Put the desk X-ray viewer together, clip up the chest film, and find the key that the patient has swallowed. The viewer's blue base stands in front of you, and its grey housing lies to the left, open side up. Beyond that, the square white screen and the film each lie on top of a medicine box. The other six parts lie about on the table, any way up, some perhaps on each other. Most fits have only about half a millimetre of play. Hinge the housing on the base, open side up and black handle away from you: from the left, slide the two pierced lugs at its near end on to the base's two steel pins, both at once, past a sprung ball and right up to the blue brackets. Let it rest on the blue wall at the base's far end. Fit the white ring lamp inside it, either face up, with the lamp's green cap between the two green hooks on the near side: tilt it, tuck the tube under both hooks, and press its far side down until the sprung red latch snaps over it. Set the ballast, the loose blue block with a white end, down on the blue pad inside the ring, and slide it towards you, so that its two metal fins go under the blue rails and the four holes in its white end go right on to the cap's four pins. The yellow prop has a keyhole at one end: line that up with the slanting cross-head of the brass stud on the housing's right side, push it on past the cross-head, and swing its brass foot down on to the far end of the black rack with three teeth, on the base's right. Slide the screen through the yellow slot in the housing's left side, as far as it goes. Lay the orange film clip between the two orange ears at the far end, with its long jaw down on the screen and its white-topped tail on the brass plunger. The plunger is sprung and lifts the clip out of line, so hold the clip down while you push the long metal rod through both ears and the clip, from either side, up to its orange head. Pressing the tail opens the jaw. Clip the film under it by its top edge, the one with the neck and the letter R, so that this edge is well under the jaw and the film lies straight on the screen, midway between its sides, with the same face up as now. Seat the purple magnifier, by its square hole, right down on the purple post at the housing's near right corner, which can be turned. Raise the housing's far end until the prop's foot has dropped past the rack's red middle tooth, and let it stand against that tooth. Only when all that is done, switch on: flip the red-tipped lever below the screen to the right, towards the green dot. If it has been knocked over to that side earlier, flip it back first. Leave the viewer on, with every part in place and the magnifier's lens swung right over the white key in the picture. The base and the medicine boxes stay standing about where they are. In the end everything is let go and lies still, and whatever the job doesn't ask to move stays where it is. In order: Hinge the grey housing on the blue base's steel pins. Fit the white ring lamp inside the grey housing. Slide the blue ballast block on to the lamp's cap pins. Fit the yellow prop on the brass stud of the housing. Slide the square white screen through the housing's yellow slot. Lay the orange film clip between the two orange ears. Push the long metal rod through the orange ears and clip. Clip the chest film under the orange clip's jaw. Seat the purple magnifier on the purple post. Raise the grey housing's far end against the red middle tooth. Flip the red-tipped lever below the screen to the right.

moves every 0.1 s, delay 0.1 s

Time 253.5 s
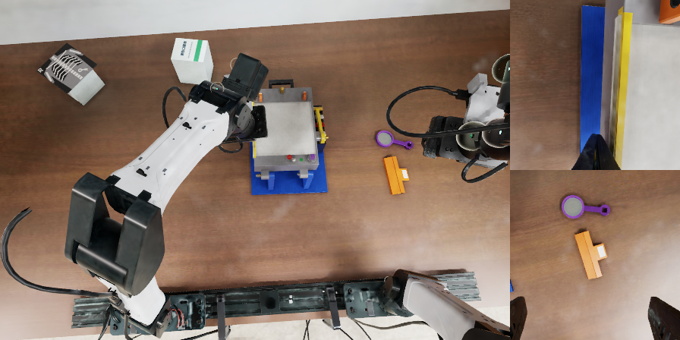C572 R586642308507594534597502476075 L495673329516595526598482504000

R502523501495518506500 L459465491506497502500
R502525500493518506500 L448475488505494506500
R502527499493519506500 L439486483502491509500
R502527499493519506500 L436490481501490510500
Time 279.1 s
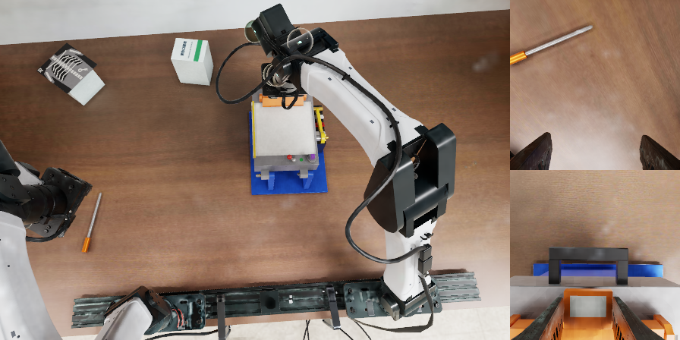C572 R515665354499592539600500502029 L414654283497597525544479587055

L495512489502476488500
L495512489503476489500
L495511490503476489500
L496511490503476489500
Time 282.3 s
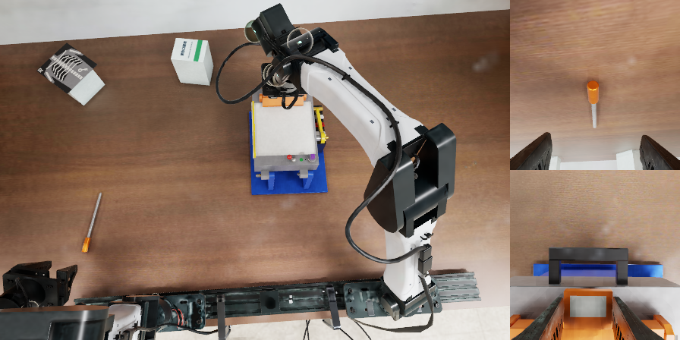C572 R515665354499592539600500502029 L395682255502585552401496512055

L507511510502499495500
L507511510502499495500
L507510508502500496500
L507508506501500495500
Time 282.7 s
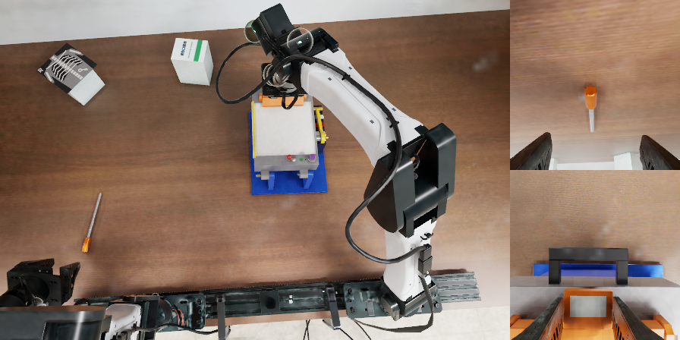C572 R515665354499592539600500502029 L395685257502585552401496511055

L507506506501500495500
L506504505501500496500
L505504505501500497500
L505504505501501497500
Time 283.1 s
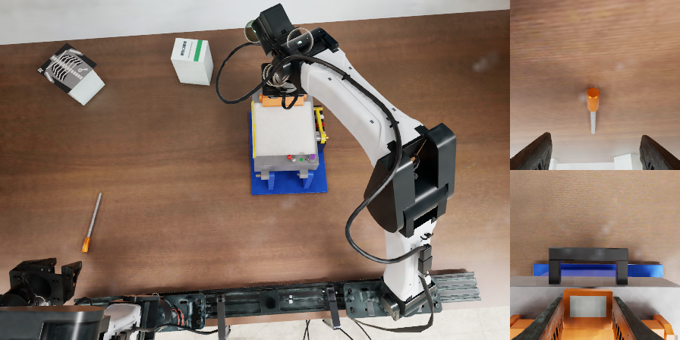C572 R515665354499592539600500502029 L395685257503585553401497510055

L505504504501501497500
L503502502
L502501501
hold
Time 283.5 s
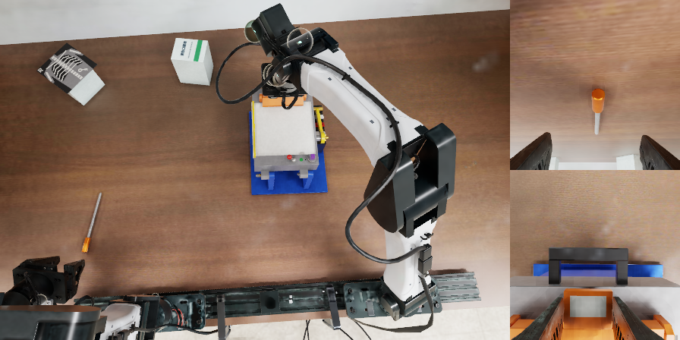C572 R515665354499592539600500502029 L396686258505585553401499511055

hold
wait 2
L500509508
L500515514
L502514512
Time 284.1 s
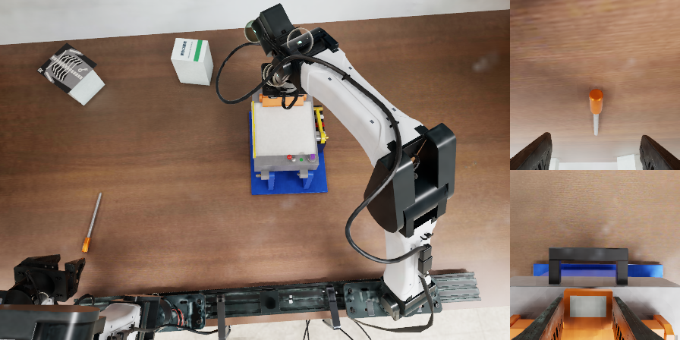C572 R515665354499592539600500502029 L396688260504584553401498512055

L503513510500497497500
L501512509500497499500
L502512509
L502509506
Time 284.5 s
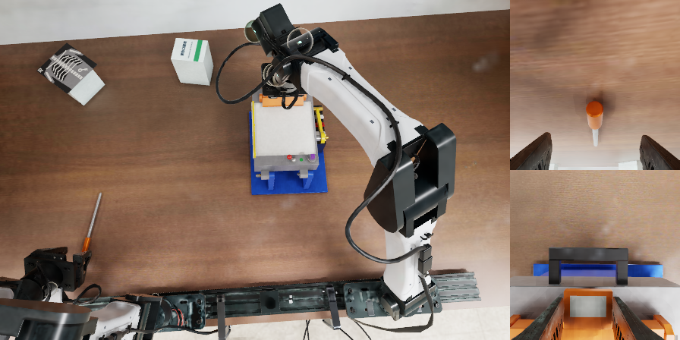C572 R515665354499592539600500502029 L396693264505584554401498512055

L501507505
L500507504
L500507504
L500508504
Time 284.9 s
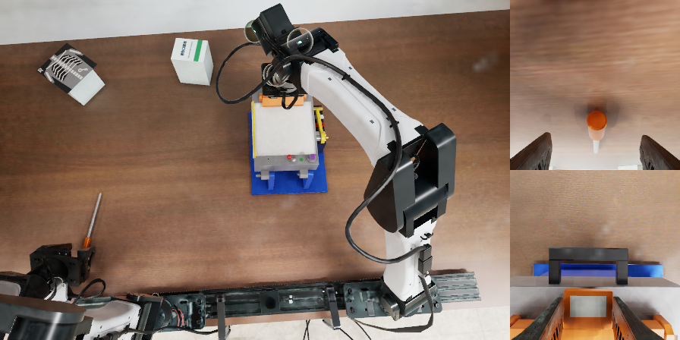C572 R515665354499592539600500502029 L397695266505584554401498511055

L500508504
L500506503
L500503500
hold
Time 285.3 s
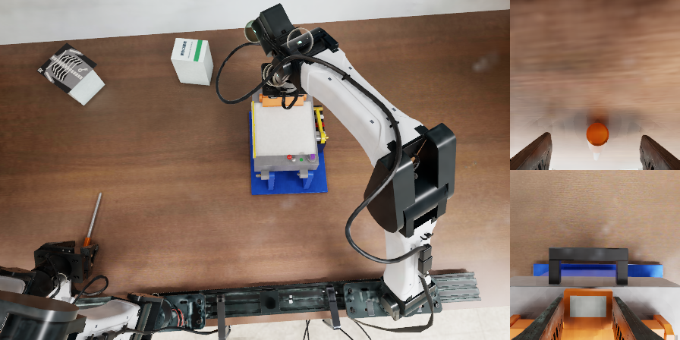C572 R515665354499592539600500502029 L397697267505584554401499511055

hold
hold
L499500499499499500460
L499500499499499500460
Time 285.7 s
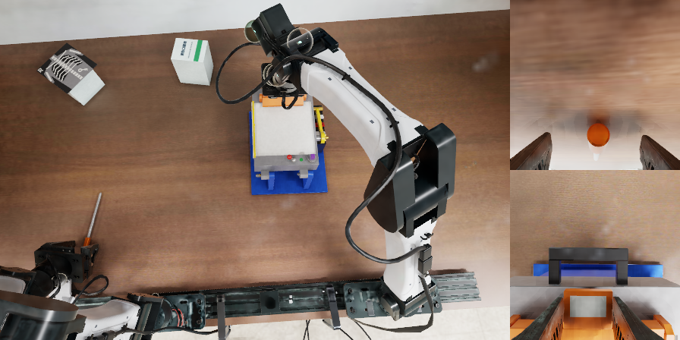C572 R515665354499592539600500502029 L397698268505584554401499511045

L499500499499500500466
L499500499499500501484
L499500499499500501489
L499500499499500501489
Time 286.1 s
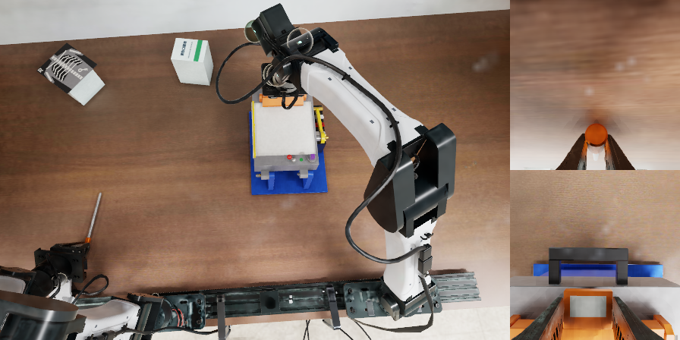C572 R515665354499592539600500502029 L397698268505584554401500510011

L499500499499500501489
L494477502501501504490
L488454505503501507490
L490448510504503508490
L491453515504505510490
L509471522504510507490
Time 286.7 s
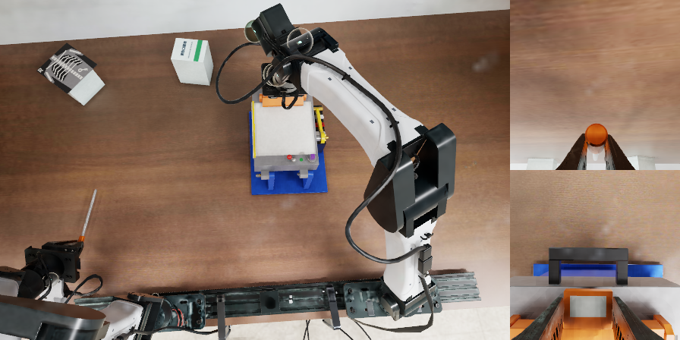C572 R515665354499592539600500502029 L398689268505584554401499511011

L519482528504513506490
L514487523504510505490
L516489524505511506490
L520491528505513507490
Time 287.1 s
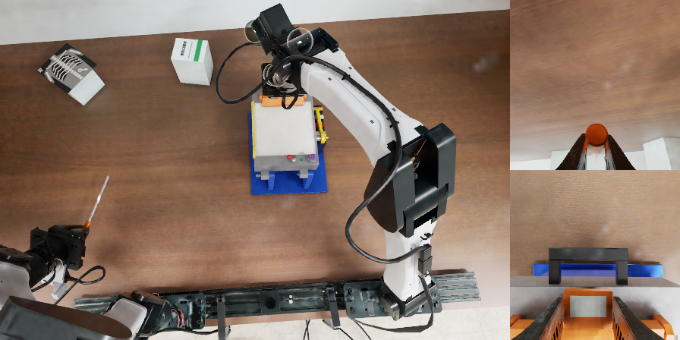C572 R515665354499592539600500502029 L403683276508583555404492526011

L519491525505512506490
L519491525505512506490
L521491528506513507490
L519491524505511506490
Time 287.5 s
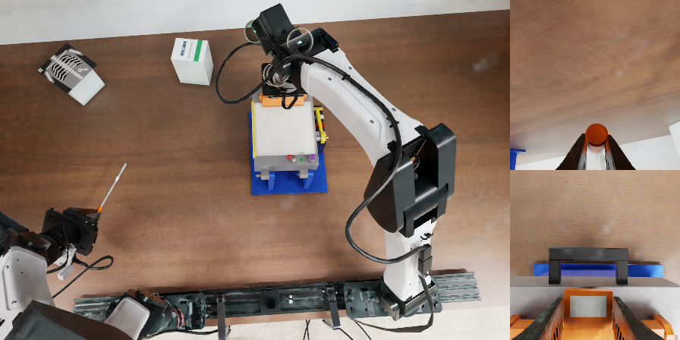C572 R515665354499592539600500502029 L410681285511581557410484540012

L519491524505511505490
L520491527506513506490
L518492524505512505490
L519492525505512505490
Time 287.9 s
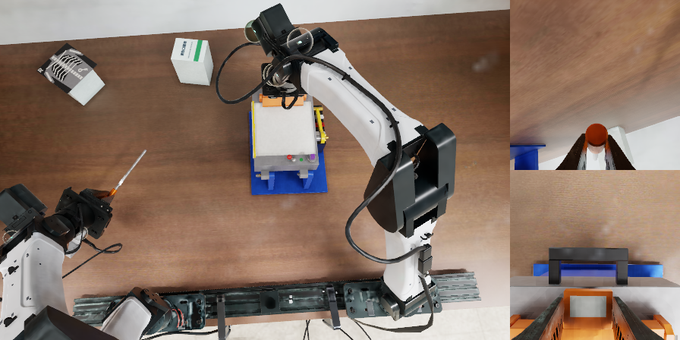C572 R515665354499592539600500502029 L417679294515579560419475553012

L520491529506513506490
L516491525506512505490
L516491527506512505490
L517488532508514507490
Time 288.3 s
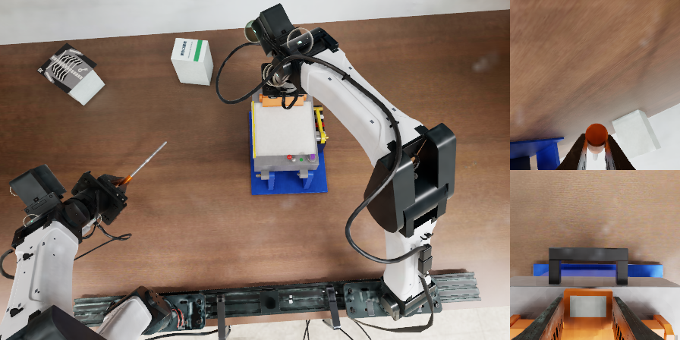C572 R515665354499592539600500502029 L425678302520577561429468563012

L515487530508513506490
L514484533508514506490
L516482537510516507490
L513483534510514507490
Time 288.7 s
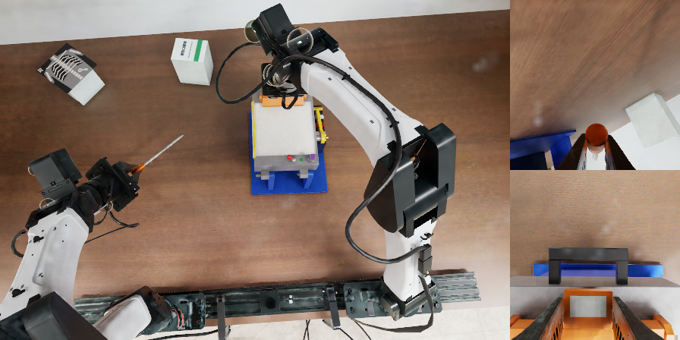C572 R515665354499592539600500502029 L431678308525575561438464570012

L515483534511515507490
L518483536511517507490
L516483533510515506490
L518482534511516506490
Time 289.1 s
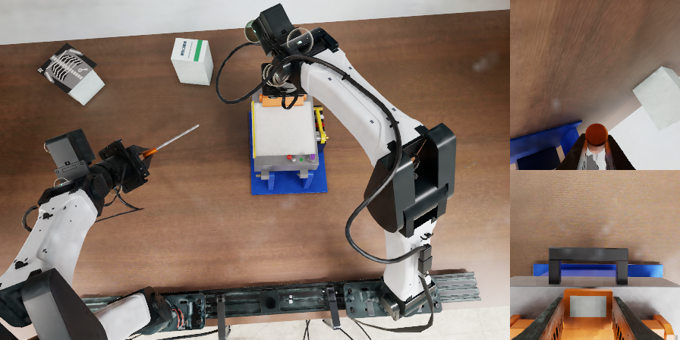C572 R515665354499592539600500502029 L437676318530572562452455575012

L521481537513518506490
L519482534512517505490
L521481534512518504490
L523480537513519504490
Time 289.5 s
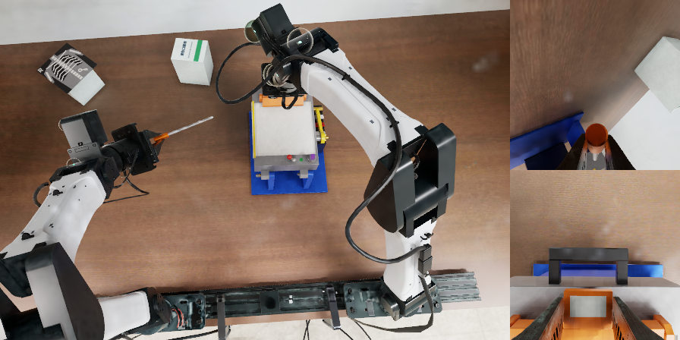C572 R515665354499592539600500502029 L444674328537569562467447578012

L521480534513518503490
L523481534513519503490
L523481533513519502490
L523481532513518502490
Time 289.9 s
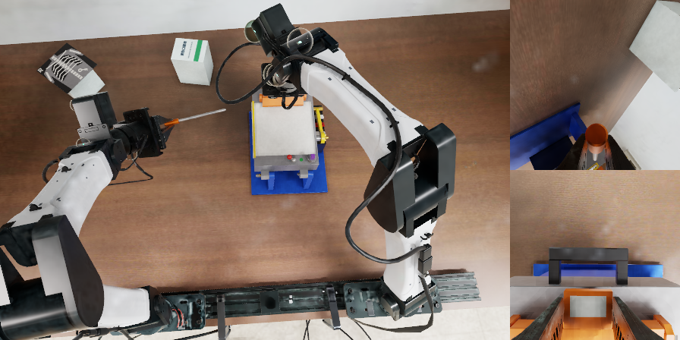C572 R515665354499592539600500502029 L450672337544566561481440578012

L522482527512515501490
L520483522511513501490
L518484520510511501490
L515484518509510500490
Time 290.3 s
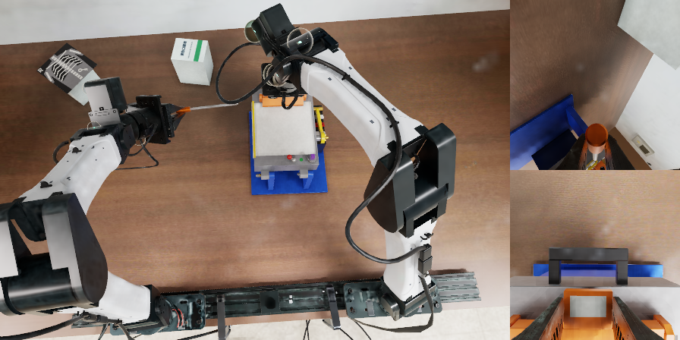C572 R515665354499592539600500502029 L456671343550562560491435575012

L510485514508508500490
L510486512507506500490
L511487510506505500490
L512487510505505500490
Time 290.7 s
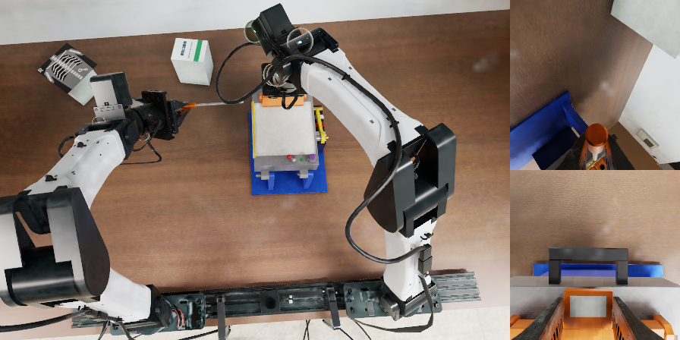C572 R515665354499592539600500502029 L460670345553561559495433574012

L511488510505504500490
L510488511505503500490
L508489510505502500490
L504490509504502499490
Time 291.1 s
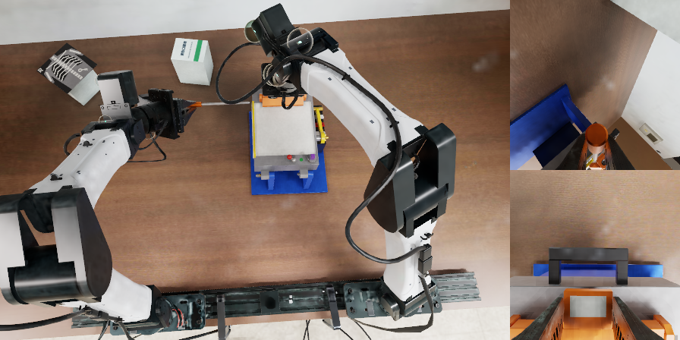C572 R515665354499592539600500502029 L463669345555560558497432573012

L501491509503501500490
L500492508
L500492508503501500490
L500492508503501500490
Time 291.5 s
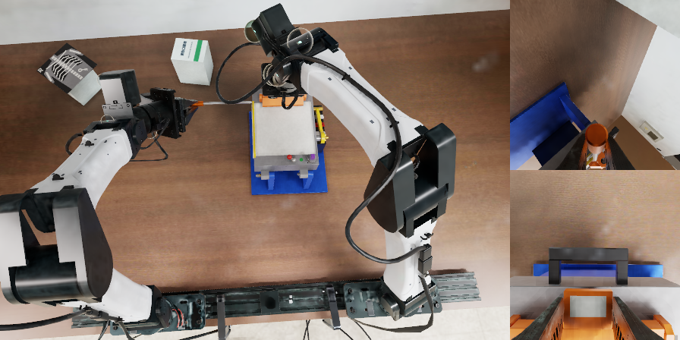C572 R515665354499592539600500502029 L464669346555559559498431572012

L500492507
L500494505
L500497502
hold
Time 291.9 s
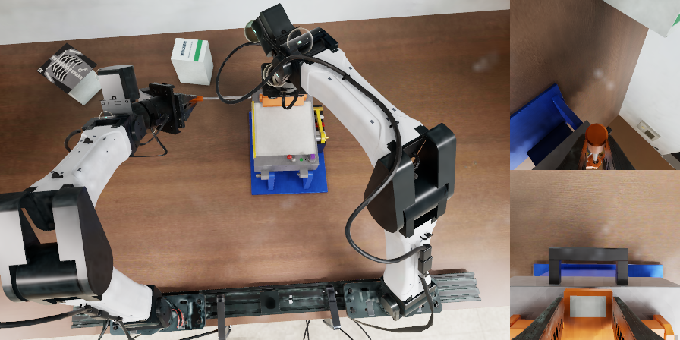C572 R515665354499592539600500502029 L464667348555558560498429571012

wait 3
L504499499
L506499499500499500490
L506499499
L508499499
L507500499
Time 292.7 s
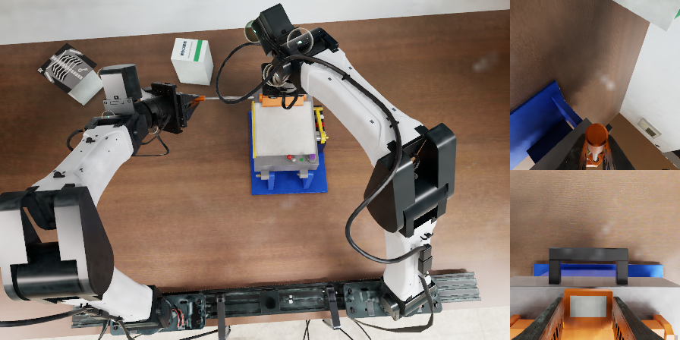C572 R515665354499592539600500502029 L465667348556558559499429570012

L505500499500497501490
L501501499500497501490
L499502498499497501490
L498502497499497501490
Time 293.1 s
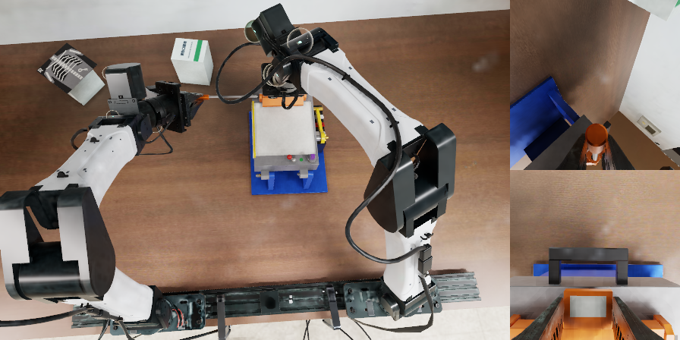C572 R515665354499592539600500502029 L467666348557557560499428570012

L498502497499497501490
L498502497499497501490
L499502497
L499502496
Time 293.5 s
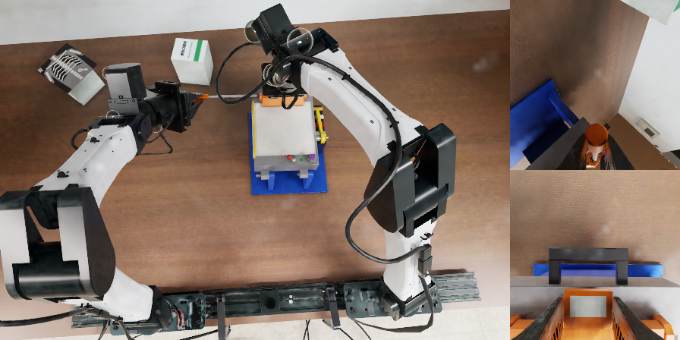C572 R515665354499592539600500502029 L467666349556557560498428570012

L500500497
L500497498
L500495499
L501495500
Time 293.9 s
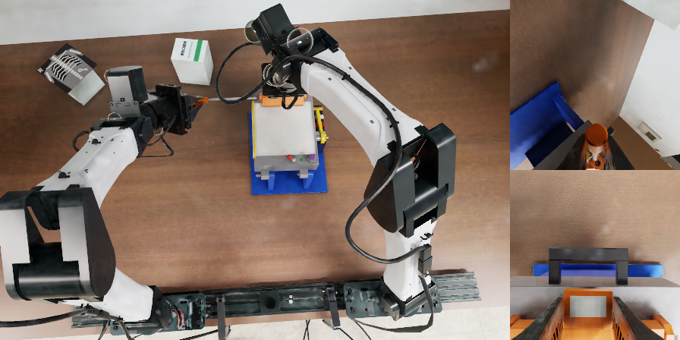C572 R515665354499592539600500502029 L467667348554559560498430571012

L500497500
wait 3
L502500500
L504500500
L506499500
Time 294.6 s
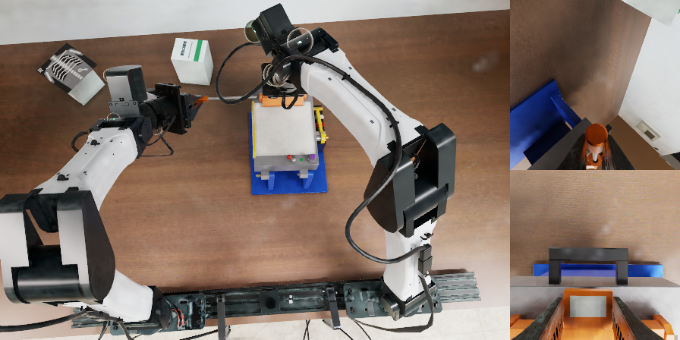C572 R515665354499592539600500502029 L467666348554558560498429570011

L507500500
L504500500
hold
hold
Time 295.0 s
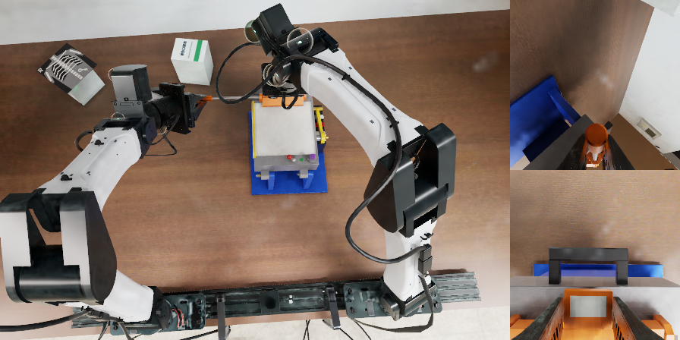C572 R515665354499592539600500502029 L469666348555558560498429570011

hold
hold
hold
L503500500
L505500500
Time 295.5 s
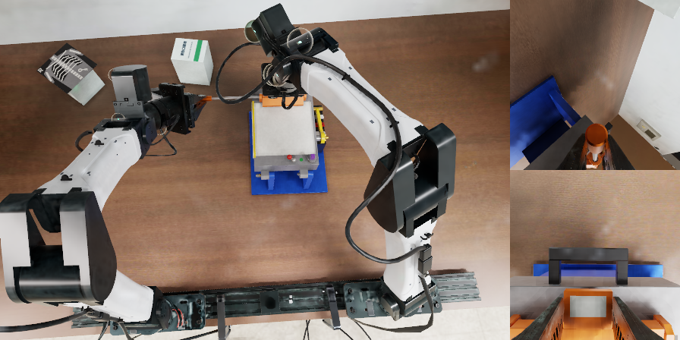C572 R515665354499592539600500502029 L469666348554558560498429570011

L507500500
L507500500
L505501500
L502501500
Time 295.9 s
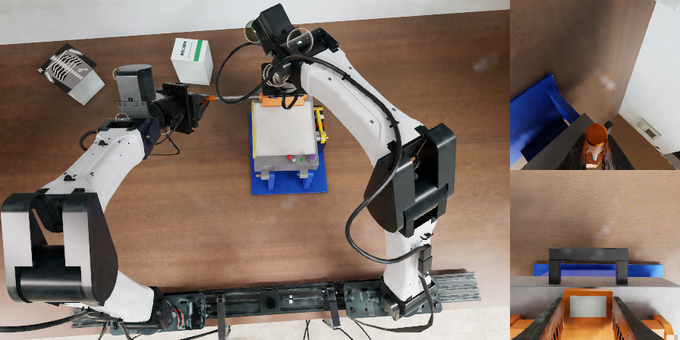C572 R515665354499592539600500502029 L471666348554558561498429570011

L502501500
L502501500
L502501500
L502501500
L502501500
L502500500
L502501500
L502500500
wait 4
L507500500
L513500501
L519500501
L519501500
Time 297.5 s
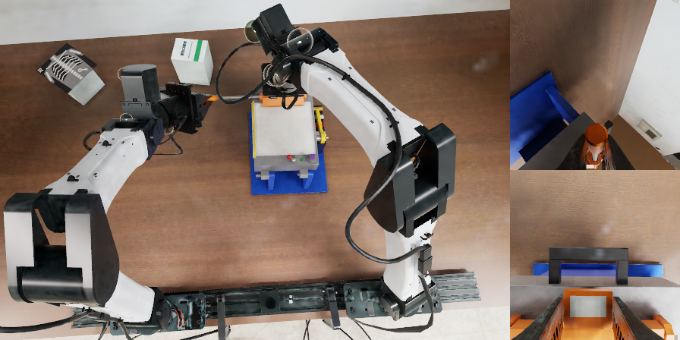C572 R515665354499592539600500502029 L474666348554558561498429570011

L516502500
L515502500
L517502500
L518502501
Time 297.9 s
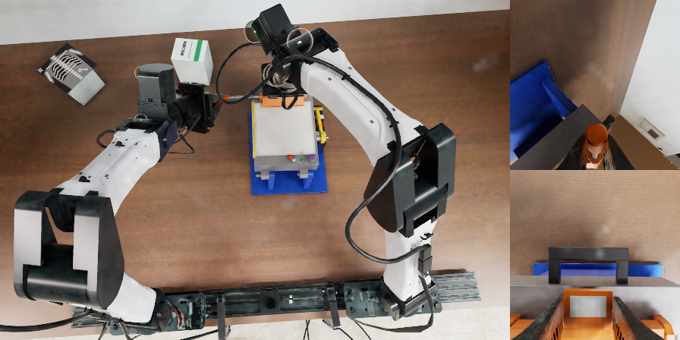C572 R515665354499592539600500502029 L479666348553559561498429570011

L520502501
L522502501
L524502501
L524502501500502498490
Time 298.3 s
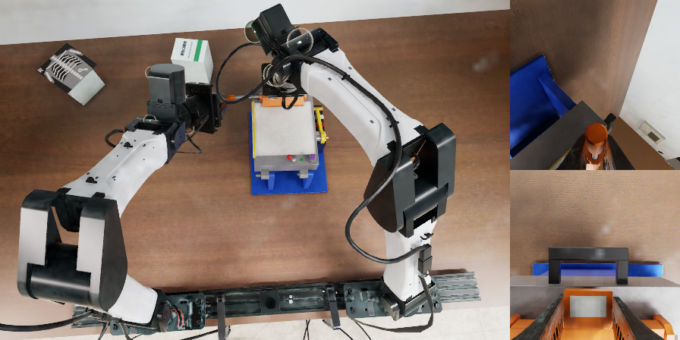C572 R515665354499592539600500502029 L482666348551559562498429570011

L523502501499503497490
L520502501499503496490
L519501501499504496490
L520501501499504496490
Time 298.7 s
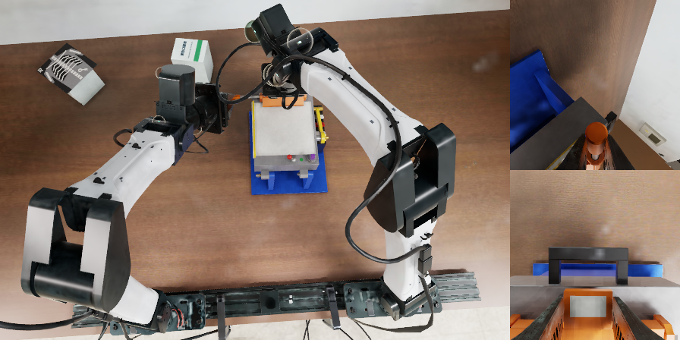C572 R515665354499592539600500502029 L486666348550559563498428569012

L518501501499504496490
L518501501499504496490
L517501501498504496490
L512501501498504497490
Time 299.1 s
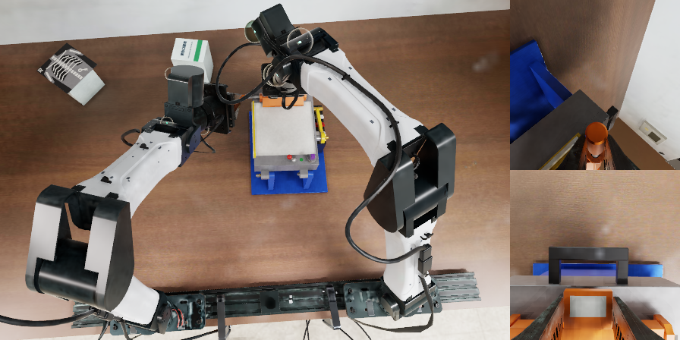C572 R515665354499592539600500502029 L489666348550559564497428569012

L511501501498504497490
L511500501498504497490
L511500501498504497490
L511500501498504496490
L508500501499504497490
